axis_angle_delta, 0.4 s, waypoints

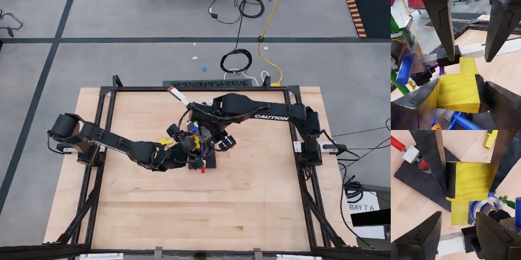R 52 -32 207, 13 25 -96, 75 61 26, 32. L 36 5 191, 66 -66 -36, -75 -60 -27, 40. Camera -300 -2 1023, 40 2 -92, 1 -100 -2

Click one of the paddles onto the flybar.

right position: -0.4 -0.7 2.7; rotation: 0.89 0.04 -0.46 0.2; gripper: 3.3
left position: 0.0 0.0 0.0; gripper: 0.0
